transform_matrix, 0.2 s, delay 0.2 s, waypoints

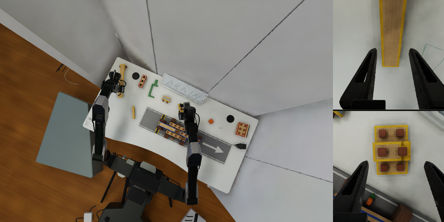R 513 -70 94, 43 26 -87, 50 -87 -1, 78. L 467 437 62, 13 4 -99, 34 -94 0, 46. Camera 330 -4 1430, 10 4 -99, 41 -91 0
right matrix: 0.754 0.497 0.430 0.513 0.426 -0.867 0.256 -0.070 0.500 -0.010 -0.866 0.094; gripper: 0.078
left matrix: 0.932 0.340 0.130 0.467 0.337 -0.941 0.043 0.437 0.136 0.004 -0.991 0.062; gripper: 0.046

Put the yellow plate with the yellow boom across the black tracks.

right matrix: 0.741 0.522 0.423 0.517 0.452 -0.853 0.261 -0.066 0.497 -0.002 -0.868 0.077
left matrix: 0.930 0.343 0.130 0.467 0.339 -0.939 0.050 0.437 0.140 -0.003 -0.990 0.061
